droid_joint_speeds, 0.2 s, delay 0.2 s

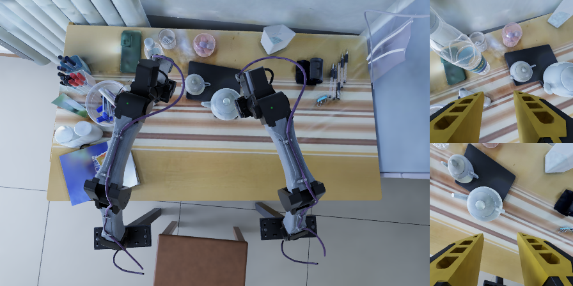R joints 18 121 128 -80 -1 -2, 440 -167 200, 27 11 -96, 35 -94 -1, 47. L joints -20 130 131 -57 2 3, 531 107 183, 52 -23 -83, -40 -92 0, 40. Camera 225 -36 1173, 9 -1 -100, -5 -100 1

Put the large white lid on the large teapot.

done
